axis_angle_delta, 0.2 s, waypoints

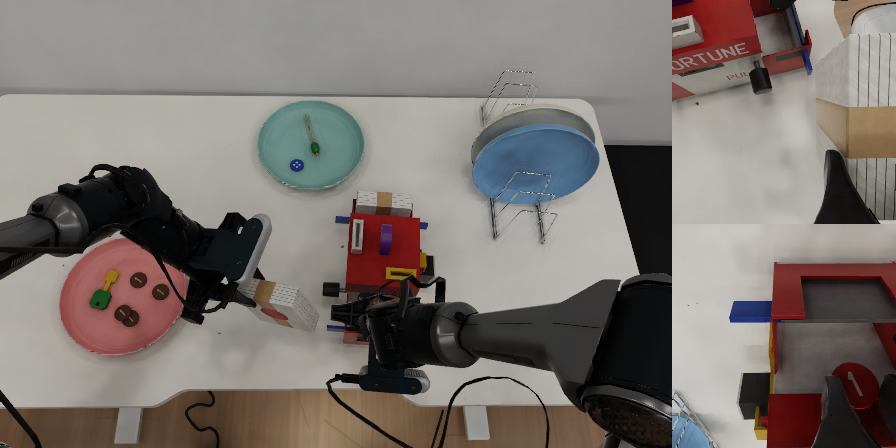R 226 -83 114, 40 -3 -91, 8 100 0, 27. L 235 97 180, -15 -51 -85, -95 30 -1, 28. Camera -2 1 854, 44 -2 -90, -1 -100 2

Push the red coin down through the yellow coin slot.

right position: -0.1 0.3 1.2; rotation: 0.50 0.66 0.56 0.4; gripper: 2.2
left position: 0.0 0.0 0.0; rotation: -0.02 -0.88 -0.47 0.2; gripper: 1.7
